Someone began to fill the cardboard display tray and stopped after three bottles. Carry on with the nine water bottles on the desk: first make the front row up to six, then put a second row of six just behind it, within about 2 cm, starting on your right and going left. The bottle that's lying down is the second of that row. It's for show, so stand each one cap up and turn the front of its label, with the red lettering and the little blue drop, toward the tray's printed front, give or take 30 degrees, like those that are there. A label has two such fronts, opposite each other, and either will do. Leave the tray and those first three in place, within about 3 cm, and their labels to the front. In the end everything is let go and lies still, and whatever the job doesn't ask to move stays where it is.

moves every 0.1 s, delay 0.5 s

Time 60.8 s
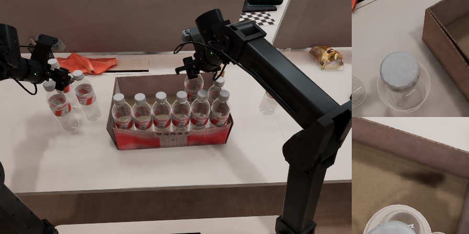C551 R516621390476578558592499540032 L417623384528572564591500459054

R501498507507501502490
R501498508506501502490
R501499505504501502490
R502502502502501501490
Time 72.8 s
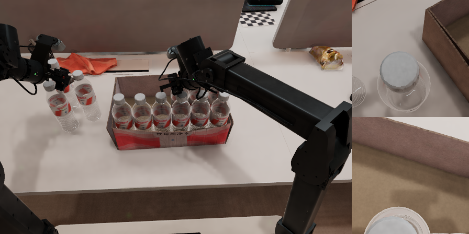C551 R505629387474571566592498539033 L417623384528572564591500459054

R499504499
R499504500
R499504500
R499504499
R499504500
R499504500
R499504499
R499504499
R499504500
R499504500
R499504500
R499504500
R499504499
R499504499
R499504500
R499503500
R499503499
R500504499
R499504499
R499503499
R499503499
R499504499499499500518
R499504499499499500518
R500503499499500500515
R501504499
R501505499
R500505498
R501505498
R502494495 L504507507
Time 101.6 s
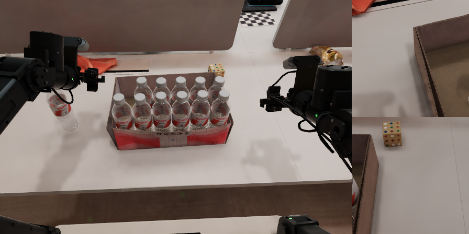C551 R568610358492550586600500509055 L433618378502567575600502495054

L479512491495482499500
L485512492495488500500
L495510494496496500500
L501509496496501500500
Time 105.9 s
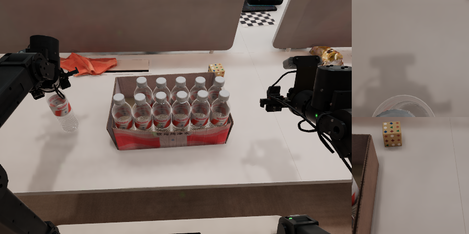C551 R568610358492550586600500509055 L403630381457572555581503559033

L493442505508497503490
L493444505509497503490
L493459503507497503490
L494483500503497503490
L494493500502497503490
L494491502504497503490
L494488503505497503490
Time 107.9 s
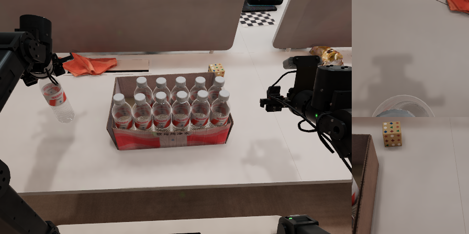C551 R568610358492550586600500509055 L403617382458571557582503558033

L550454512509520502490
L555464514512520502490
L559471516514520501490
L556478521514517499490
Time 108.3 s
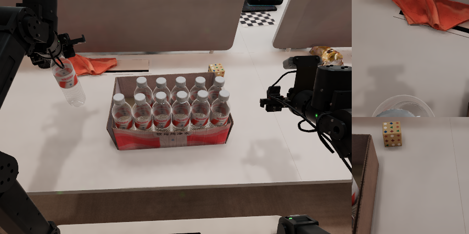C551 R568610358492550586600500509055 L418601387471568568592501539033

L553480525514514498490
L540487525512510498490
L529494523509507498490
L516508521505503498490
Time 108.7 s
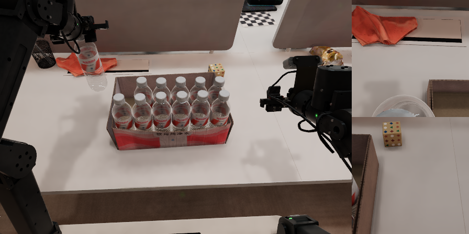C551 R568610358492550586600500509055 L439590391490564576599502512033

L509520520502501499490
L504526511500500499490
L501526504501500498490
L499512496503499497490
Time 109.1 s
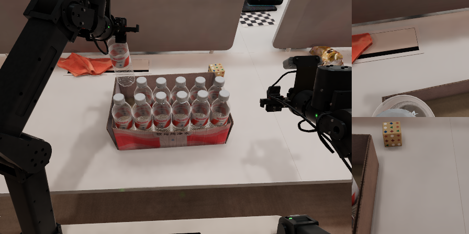C551 R568610358492550586600500509055 L458594398505561579600501493033

L498495493506499497490
L498483493509499496490
L499482493509499496490
L500484492508499497490
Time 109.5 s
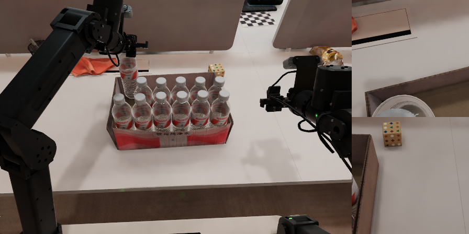C551 R568610358492550586600500509055 L461612401505569573599503490033

L500486491508499497490
L499484491508498497490
L498482492508498497490
L498482493508498497490
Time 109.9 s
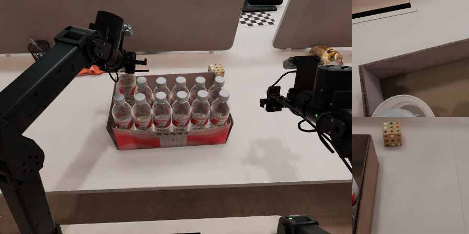C551 R568610358492550586600500509055 L459620395505572569599503490033

L499484494508499497490
L499488498509499497490
L500492502509498497490
L501493506508498497490
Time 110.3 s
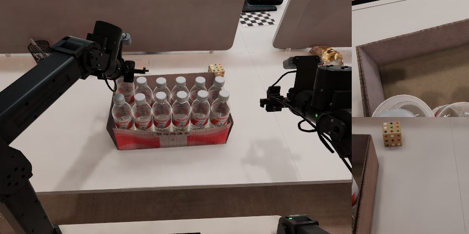C551 R568610358492550586600500509055 L459623389505573568599503489033

L501493508508498497490
L501495506506499498490
L501499502503500499490
L501505500500500500490
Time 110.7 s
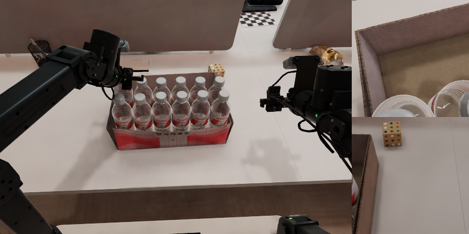C551 R568610358492550586600500509055 L458627384506573568599502489033

L501510498498500500490
L501506499499500500490
L500502500500500500490
L500503500
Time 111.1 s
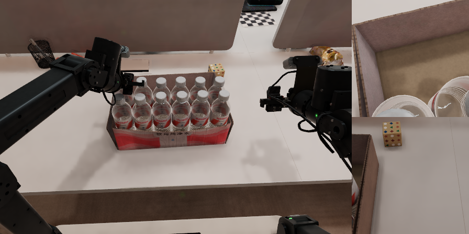C551 R568610358492550586600500509055 L458629384506572569599502489033

L500503500
L500503500
L500503500
L500503500
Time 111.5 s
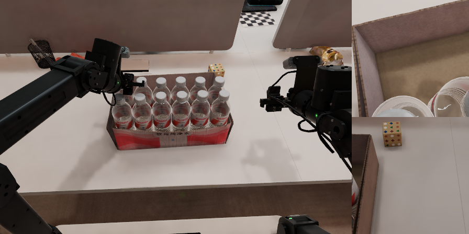C551 R568610358492550586600500509055 L458629384506572569599502489033

L500503500
L500503500
L500503500
L500503500
L500503499
L500502499
L500502499
L500502499
L500502499
L500503499
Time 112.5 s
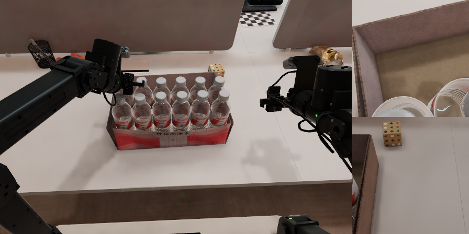C551 R568610358492550586600500509055 L458629384506571570599502490032

L500502499
L500502499
L500502499
L500502499
L500502499
L500502499
L500502499
L500502499
L500502499
L499502499
L499502499499500500518
L500502499499500500518
L500501499499500500515
L500494501
L501492502503500498500
L501492502503500498500
L501492503503500498500
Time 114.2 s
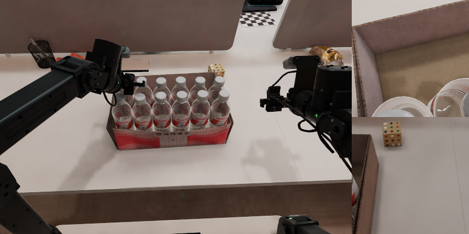C551 R568610358492550586600500509055 L458631384505573568599503490048

L500479498503500498500
L500466494504500499500
L486456475508500498505
L473453459511499498505
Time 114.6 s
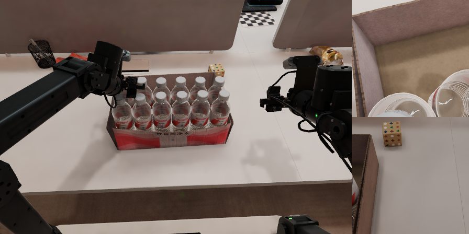C551 R568610358492550586600500509055 L458632383505574567599503490050

L458461450514498498510
L449472448515498499508
L451478453515499499509
L458478458515500499506
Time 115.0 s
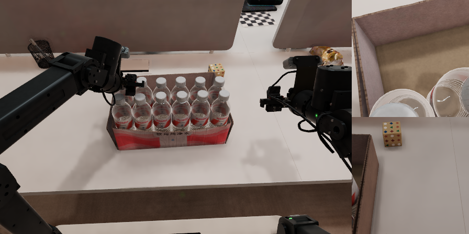C551 R568610358492550586600500509055 L458627380506573568599502489051

L468482468513501499506
L475485474510501500500
L486489484507502500500
L492491490505502500500
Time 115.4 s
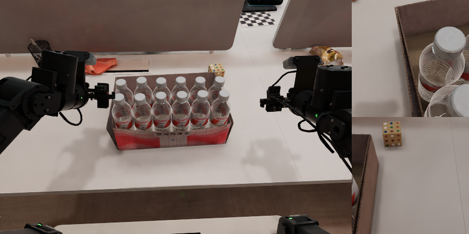C551 R568610358492550586600500509055 L438615357504562579600501494064

L500494499503502500500
L505495505
L504494505
L501491503504500501500
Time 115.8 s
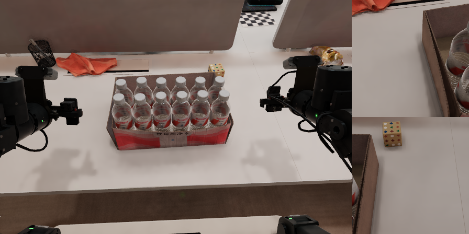C551 R568610358492550586600500509055 L428612347504553585600501495070

L500490502504499500500
L499490502504499500500
L499491502504500500500
L499490502504500500500
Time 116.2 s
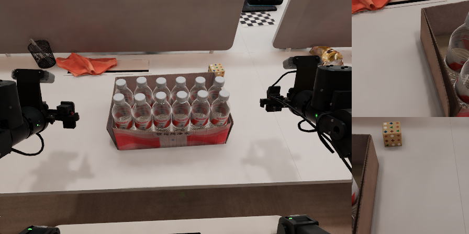C551 R568610358492550586600500509055 L428612346506554584600500493070

L500490502504500500500
L500490502504500500500
L500490502504500500500
L500490502504500500500
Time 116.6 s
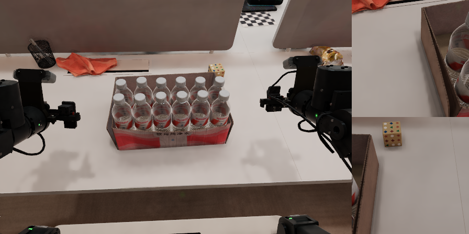C551 R568610358492550586600500509055 L428613346505554584600501494070

L500490502504500500500
L500490502504500500500
L499490502504500500500
L499490502504500500500
L500492502504500500500
L500493502504500500500
L500493501503500500500
L500494501
L499495501
L499495501
L500495501
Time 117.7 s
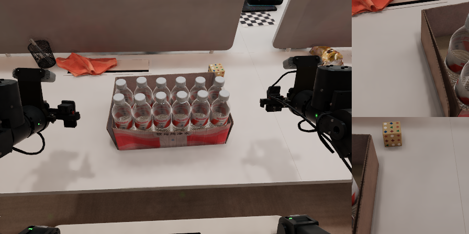C551 R568610358492550586600500509055 L428612346505553585600501494070

L500495501
L500495501
L500495501
L500495501
L500495501
L500495500
L500497500
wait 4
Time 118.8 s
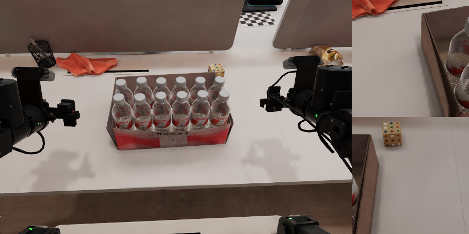C551 R568610358492550586600500509055 L428611346505552585600501494070

hold
hold
hold
hold
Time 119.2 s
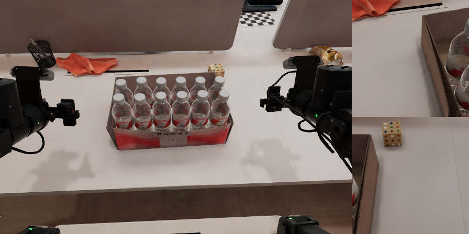C551 R568610358492550586600500509055 L428610346505551586600501494070

done
